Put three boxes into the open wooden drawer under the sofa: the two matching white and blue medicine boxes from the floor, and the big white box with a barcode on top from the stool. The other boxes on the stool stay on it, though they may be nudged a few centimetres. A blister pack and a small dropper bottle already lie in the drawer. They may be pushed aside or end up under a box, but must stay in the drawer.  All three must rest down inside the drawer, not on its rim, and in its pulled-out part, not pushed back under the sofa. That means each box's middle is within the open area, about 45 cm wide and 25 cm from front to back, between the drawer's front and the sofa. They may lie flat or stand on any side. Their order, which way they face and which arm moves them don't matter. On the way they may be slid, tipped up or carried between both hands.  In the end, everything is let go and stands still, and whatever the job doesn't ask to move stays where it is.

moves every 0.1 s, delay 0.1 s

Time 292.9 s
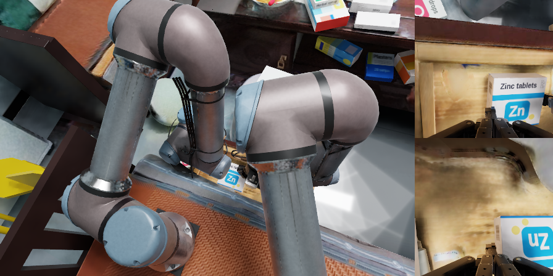C564 R493771320474596488412481543000 L464758333514595471591476466001

R458501517 L488486511
R465501514 L490489509
R477501509 L494492506
R486500505 L497495505
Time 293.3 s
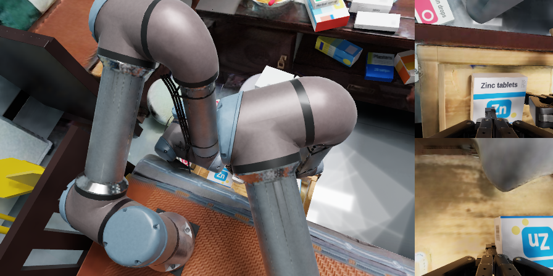C564 R483771324474596488412481543000 L461755336514595471591476467001

R493500503 L499497503
R496500501 L500498502
L500498502
L500498502
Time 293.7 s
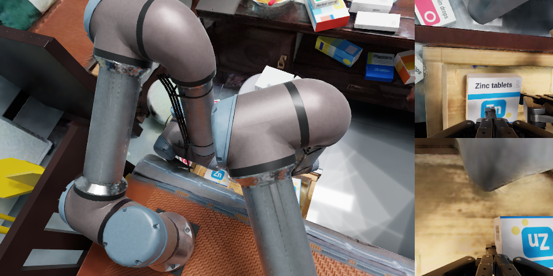C564 R481771325474596488412481543000 L460754336514595471591476467001

L500498502
L500499502
L501499501
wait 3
R502496500 L503496504
R503491500 L504493508
R507476501502500500500 L510483518501500500500
R512462503 L515474527502501501500
R523447512504501500500 L521462540504501501500
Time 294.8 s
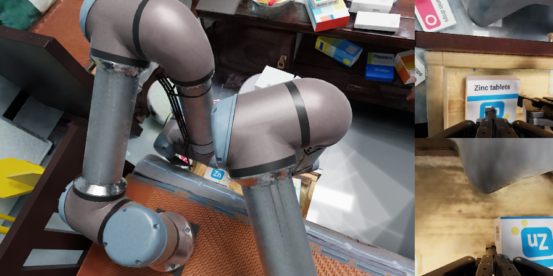C564 R481769325474596488412481543000 L461752338514595471591477466001

R533437521505502500500 L526454549505502502500
R547431535505503500500 L531447557506503502500
R559428546505504500500 L534443562506504502500
R567428556505505500500 L536441566507505502500
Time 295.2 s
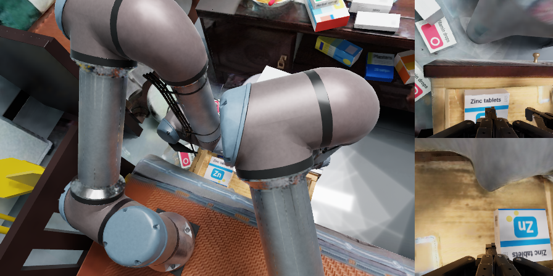C564 R488756330474596491412480543000 L467742349512596474591479464001

R572427562506505500500 L538440569507506502500
R573428568506505500500 L541442572507506502500
R573428573506506501500 L543443574507506502500
R572429577506506500500 L546446577507506502500
